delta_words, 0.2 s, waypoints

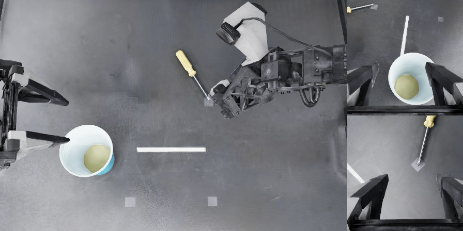R 97 580 231, -45 87 21, 69 19 70, 57. L -174 485 136, 78 62 4, 14 -11 -98, 57. Camera 691, 0 96 28, 100 0 0

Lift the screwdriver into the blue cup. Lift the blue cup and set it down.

R left 16 down 20 away 19 tipnear 2 cw 7 tipright 7 L right 4 down 15 away 4 tipnear 1 ccw 2 tipleft 5
